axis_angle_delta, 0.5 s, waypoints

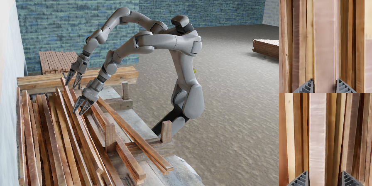R 500 -334 256, 49 -8 -87, 87 2 49, 46. L 520 7 195, 63 -2 -78, -78 1 -63, 31. Base. Camera 760 1645 908, -34 -88 -34, -93 36 0

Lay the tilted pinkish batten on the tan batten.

right position: -3.6 3.8 7.6; rotation: 0.37 -0.92 0.14 7.2; gripper: 4.7
left position: -11.0 -1.8 8.5; rotation: 0.05 0.99 0.10 27.1; gripper: 0.0
